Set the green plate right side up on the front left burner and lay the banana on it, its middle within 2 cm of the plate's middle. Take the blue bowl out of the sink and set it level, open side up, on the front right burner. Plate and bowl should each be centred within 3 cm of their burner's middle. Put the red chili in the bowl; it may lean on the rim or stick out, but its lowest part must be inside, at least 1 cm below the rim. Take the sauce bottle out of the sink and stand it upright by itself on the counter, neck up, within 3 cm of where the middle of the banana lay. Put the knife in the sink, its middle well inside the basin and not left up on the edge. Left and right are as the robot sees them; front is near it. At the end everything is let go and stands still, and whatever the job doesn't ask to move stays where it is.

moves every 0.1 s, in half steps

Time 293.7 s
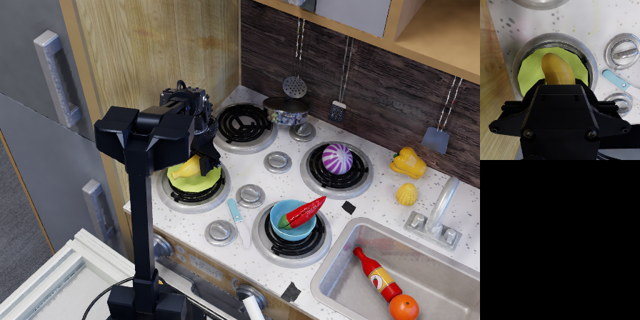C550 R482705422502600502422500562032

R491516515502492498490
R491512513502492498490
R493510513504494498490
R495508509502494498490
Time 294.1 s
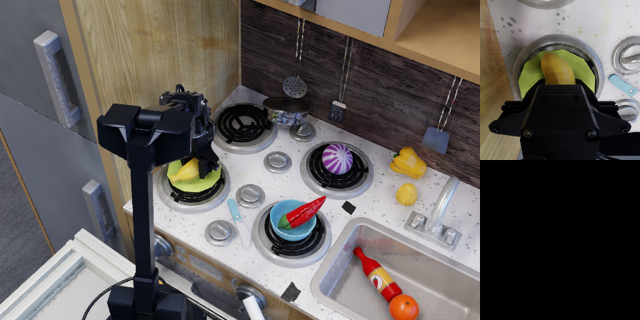C550 R481708423502600502421500561032

R496508504500492496490
R496506502502494496490
R496500504502498498514
R498496504502502500514
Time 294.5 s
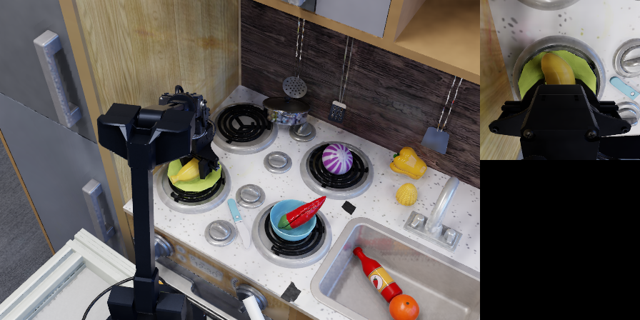C550 R481709423503600503420500560038

R498496502500500500512
R498498502
hold
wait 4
R498474502
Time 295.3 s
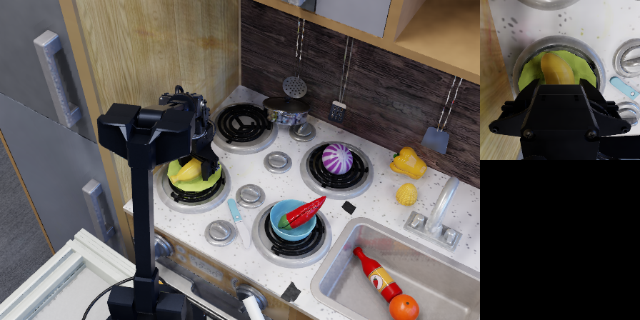C550 R481709423502600503420500560045

R498448502502498500500
R504438500504488500500
R510438499508480499500
R516454482506474499481
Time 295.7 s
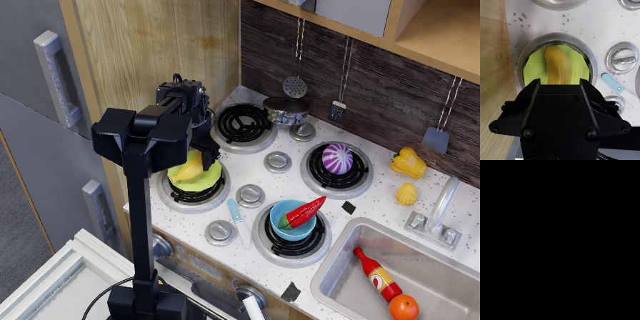C550 R481700422503600503413501549041

R519464468506470499481
R527472467508470499490
R531482465508470497500
R533490465508470497500
